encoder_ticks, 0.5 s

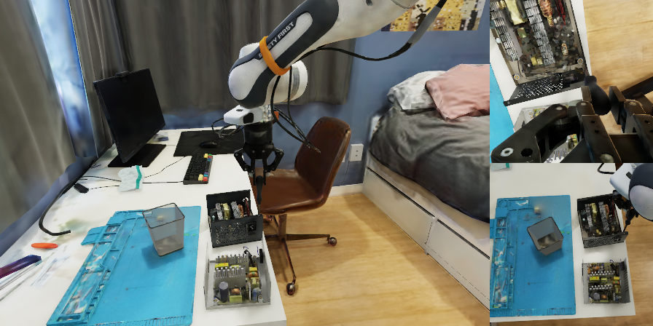R joints 8 21 4 -106 -1 124 -137, 603 134 185, -6 1 -100, -48 -87 2, 20. Camera -1 456 535, 83 -38 -40, -43 -90 -2
2143,2285,2097,840,2036,3460,484,20

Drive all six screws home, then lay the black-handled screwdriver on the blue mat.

2145,2286,2094,815,2042,3502,536,0
